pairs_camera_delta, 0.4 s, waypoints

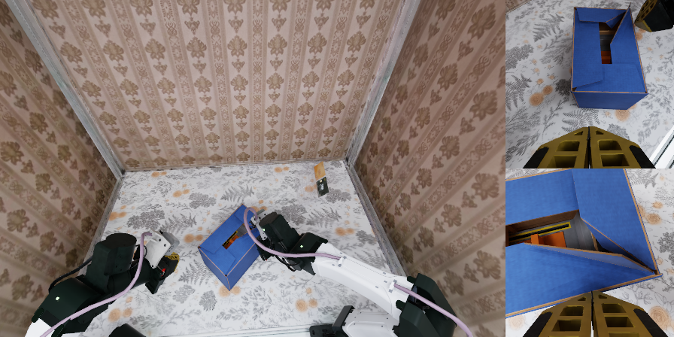R 30 231 784, -39 12 91, 81 -43 40, 0. L -212 242 642, 50 3 87, 76 48 -45, 0. Camera 896, -1 -67 -74

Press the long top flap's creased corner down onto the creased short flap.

R: position x=+1 y=-15 z=-3 rotation rx=+3.3 ry=+0.2 rz=+2.6 grip=+1 | L: position x=+0 y=+0 z=+0 rotation rx=+0.0 ry=+0.0 rz=+0.1
